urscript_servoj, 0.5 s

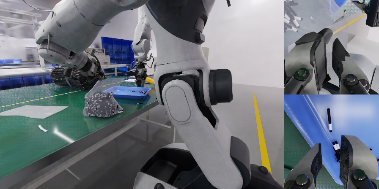R joints 20 -87 -57 -112 5 12 32, 235 -68 86, -2 4 -100, 100 -2 -2, 18. L joints 125 -44 -106 -108 -20 -11 -64, 222 258 182, 24 -83 -50, 13 -49 86, 0. Camera -302 691 273, 55 -79 -26, -82 -57 0
servoj([0.3443, -1.5175, -1.0013, -1.9573, 0.0900, 0.2121, 0.5580]) # right
rq_move(217) # right
servoj([2.1867, -0.7640, -1.8499, -1.8831, -0.3515, -0.1914, -1.1233]) # left
rq_move(255) # left

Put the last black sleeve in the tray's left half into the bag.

servoj([0.2692, -1.5447, -1.0504, -1.9032, 0.0462, 0.2335, 0.5352]) # right
rq_move(216) # right
